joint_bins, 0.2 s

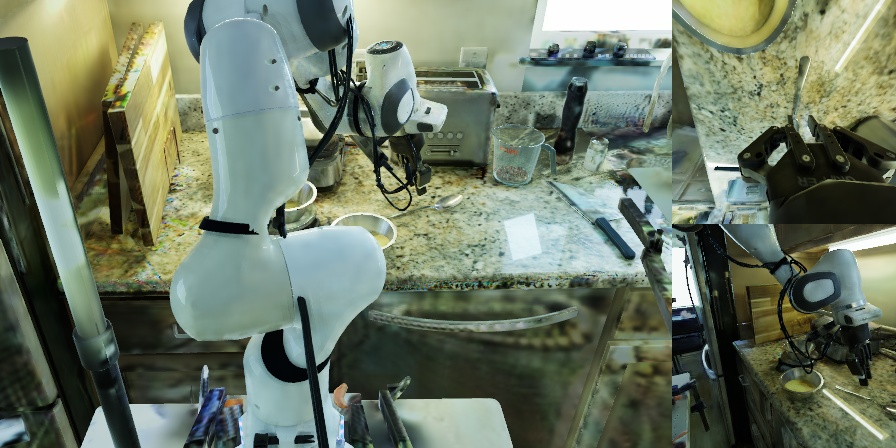R joints 18 30 -39 -118 13 155 43, 599 -257 76, 14 -26 -95, 93 35 4, 31. Camera -580 -50 804, 82 -2 -57, -3 -100 0

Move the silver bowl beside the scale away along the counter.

108 104 144 110 142 132 81 99
